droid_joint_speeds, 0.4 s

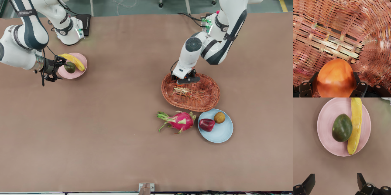R joints 14 -10 -13 -149 19 124 115, 363 -450 155, -24 30 -92, -76 53 37, 79. L joints -18 14 -20 -140 13 154 -56, 379 223 51, 0 0 -100, 16 -99 0, 64. Camera 862 33 1045, -35 -2 -94, 1 100 -2

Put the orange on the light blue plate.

[0.00, 0.00, 0.00, 0.00, 0.00, 0.00, 0.00, 0.08, 0.00, 0.00, 0.00, 0.00, 0.00, 0.00, 0.00, 0.72]
